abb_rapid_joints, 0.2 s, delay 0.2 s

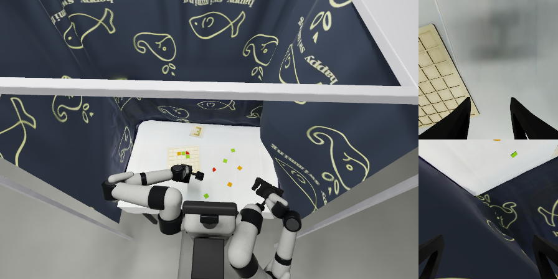R joints -161 162 -125 -141 -47 -69 -69, 195 -261 319, 75 -2 -66, 33 88 35, 89. L joints -54 71 -81 -142 -15 54 -58, 289 149 122, 1 -1 -100, -98 18 -1, 39. Camera -189 -9 1337, 53 2 -85, 3 -100 -1
T_ROB_R: MoveAbsJ [-161.4,162.4,-125.5,-141.1,-47.5,-68.7,-69.3], vmax, fine, tool0;
T_ROB_R: g_MoveTo 89.4;
T_ROB_L: MoveAbsJ [-54.4,70.6,-81.0,-142.3,-14.9,53.7,-58.0], vmax, fine, tool0;
T_ROB_L: g_MoveTo 39.5;

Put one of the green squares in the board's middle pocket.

T_ROB_R: g_MoveTo 89.2;
T_ROB_L: MoveAbsJ [-60.2,61.6,-93.1,-136.3,-21.9,44.7,-57.1], vmax, fine, tool0;
T_ROB_L: g_MoveTo 36.8;
